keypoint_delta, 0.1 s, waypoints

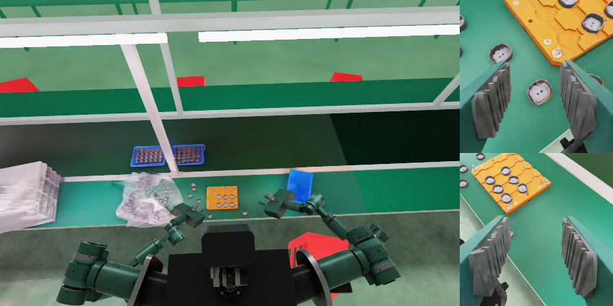R 174 1265 562, -56 69 46, 63 0 77, 39. L -184 1380 557, 35 74 58, 86 0 -52, 36. Camera 1440, 0 82 57, 100 1 0

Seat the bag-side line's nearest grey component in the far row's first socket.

R500501500503499503497500496 L499511506504499494515499495
